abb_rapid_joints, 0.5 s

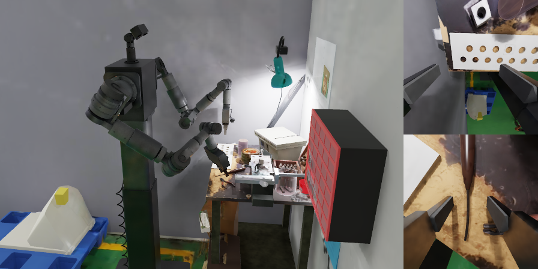R joints 145 -95 -145 -73 33 86 23, 458 24 22, 34 24 -91, 57 -82 0, 46. L joints -116 -87 106 -110 -13 135 -22, 449 422 120, -1 1 -100, -1 -100 -1, 80. Camera 516 -1714 871, -10 93 -34, 99 10 0
T_ROB_R: MoveAbsJ [144.7,-95.4,-145.1,-73.0,32.8,86.5,22.7], vmax, fine, tool0;
T_ROB_R: g_MoveTo 45.6;
T_ROB_L: MoveAbsJ [-115.6,-86.9,105.8,-110.4,-12.8,134.8,-21.7], vmax, fine, tool0;
T_ROB_L: g_MoveTo 80.0;

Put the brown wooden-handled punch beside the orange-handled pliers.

T_ROB_R: MoveAbsJ [143.5,-95.9,-144.0,-72.1,31.4,85.9,21.2], vmax, fine, tool0;
T_ROB_R: g_MoveTo 0.1;
